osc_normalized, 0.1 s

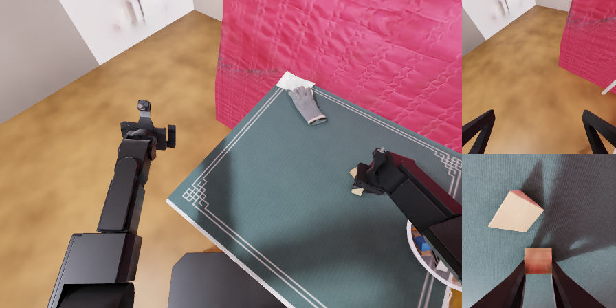R 459 -407 17, 0 0 -100, -44 -90 -1, 28. L 612 260 149, 84 8 -54, 1 -99 -14, 99. Base. Camera 218 26 667, 50 -1 -87, -1 -100 1

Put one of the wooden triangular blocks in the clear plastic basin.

[0.006, -0.005, 0.003, -0.002, 0.000, -0.006, 0.68, 0.000, 0.000, 0.000, 0.000, 0.000, 0.000, -0.98, 0.000, 0.000, 0.000]
